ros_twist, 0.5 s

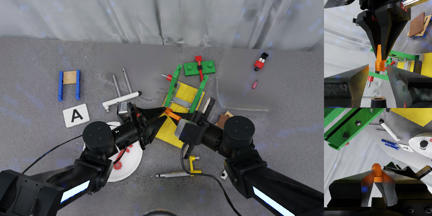R 409 -38 158, 57 76 -32, -80 40 -46, 12. L 412 -5 163, 52 -84 -17, -42 -8 -90, 32. Camera 235 0 768, 31 -1 -95, -2 -100 0

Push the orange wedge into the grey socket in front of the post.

right_twist: {linear: {x: 0.000, y: 0.000, z: 0.000}, angular: {x: 0.00, y: 0.00, z: 0.00}}
right_gripper: {position: 0.000}
left_twist: {linear: {x: 0.012, y: -0.015, z: -0.003}, angular: {x: 0.00, y: 0.00, z: 0.00}}
left_gripper: {position: 0.032}
